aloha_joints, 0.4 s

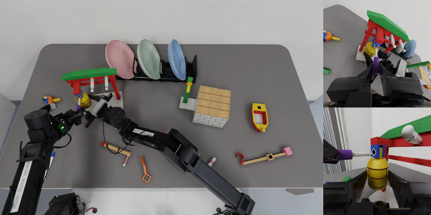R joints 54 156 115 48 -8 -1, 408 306 122, 50 86 9, 87 -50 0, 52. L joints 10 58 41 -19 22 -23, 329 296 178, 79 -21 -57, 14 -85 50, 15. Camera -3 -9 880, 45 -1 -89, 0 -100 1
[0.178, 1.015, 0.716, -0.323, 0.384, -0.408, 0.17, 0.940, 2.725, 2.007, 0.835, -0.133, -0.013, 0.61]

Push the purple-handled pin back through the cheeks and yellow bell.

[0.170, 1.005, 0.691, -0.273, 0.361, -0.431, 0.00, 0.945, 2.731, 2.016, 0.836, -0.117, -0.022, 0.14]
